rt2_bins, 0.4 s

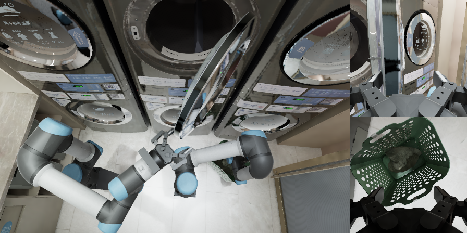R 238 -764 527, 0 0 -100, -95 -32 0, 85. L 131 -276 1478, 68 -73 0, -73 -68 0, 85. Camera -64 -263 2198, 37 3 -93, 8 -100 0

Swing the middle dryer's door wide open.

0 128 128 128 128 128 128 0 118 111 128 128 128 129 0
